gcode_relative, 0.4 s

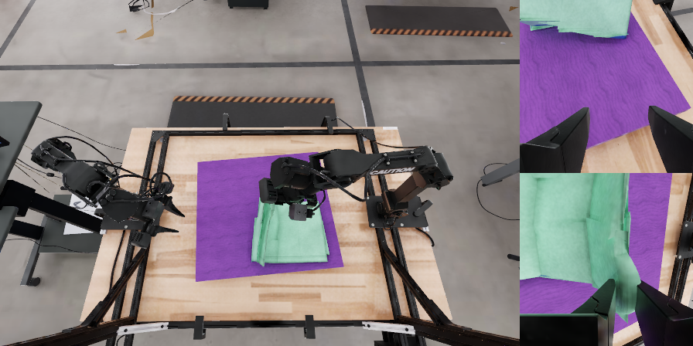R -32 -28 255, -4 55 -84, -8 83 55, 12. L -91 247 245, -18 -69 -70, -97 25 0, 39. Camera -253 8 928, 42 0 -91, -1 -100 -1

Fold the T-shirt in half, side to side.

T1 G91 G1 X2.7 Y-24.0 Z-0.7 A3.0 B0.5 C0.0 S0.0
T2 G91 G1 X0.0 Y0.0 Z0.0 A0.0 B0.0 C0.0 S39.6
